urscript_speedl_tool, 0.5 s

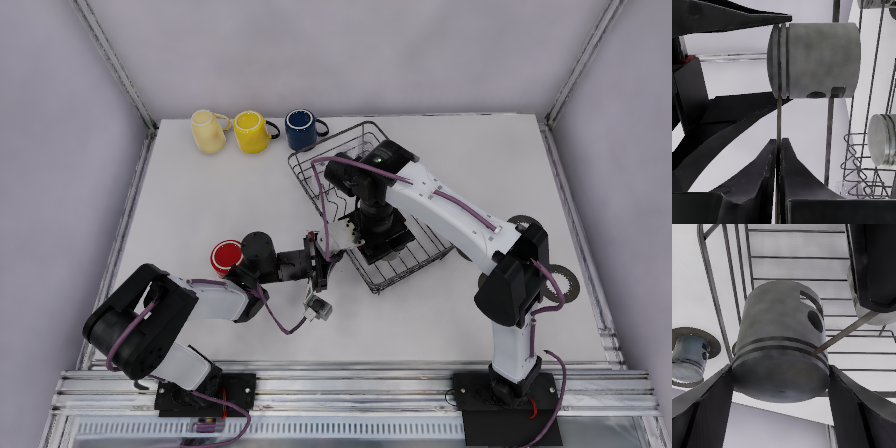R 81 764 418, 1 100 0, -51 0 86, 58. L 2 764 409, 99 2 14, -2 100 4, 2. Camera 954, -3 86 51, 100 3 0

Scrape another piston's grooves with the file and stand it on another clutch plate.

speedl(in_tool([-0.001, -0.024, -0.001, 0.02, -0.01, 0.71]), a=5) # right
rq_move(204) # right
speedl(in_tool([0.016, -0.001, 0.010, 0.00, 0.05, 0.00]), a=5) # left
rq_move(255) # left
